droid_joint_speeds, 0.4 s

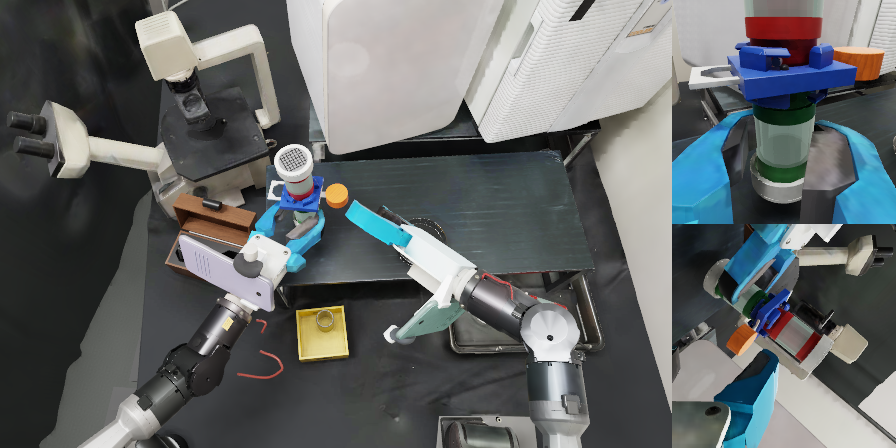R joints -5 58 -50 67 55 -68, 341 -108 291, 66 67 -33, -24 60 76, 76. L joints -42 73 -40 -29 -22 159, 388 -5 224, 83 -55 -7, -55 -83 9, 33. Camera 57 -44 910, 40 -2 -92, -5 -100 0

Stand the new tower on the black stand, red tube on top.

[0.00, 0.00, 0.00, 0.00, 0.02, 0.00, 0.37, -0.03, 0.11, 0.09, 0.10, -0.23, -0.07, 1.00]
